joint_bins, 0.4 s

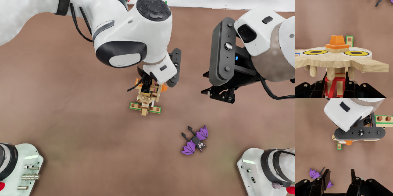R joints 59 -42 0 -145 -2 120 -21, 212 -177 393, 18 22 -96, 98 -15 15, 46. L joints -23 20 -44 -109 18 123 23, 291 -13 214, 2 0 -100, -99 15 -2, 32. Camera 5 1 790, 37 -2 -93, 2 -100 3

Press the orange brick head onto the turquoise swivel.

128 128 128 128 128 128 128 130 127 128 129 128 128 128 128 0
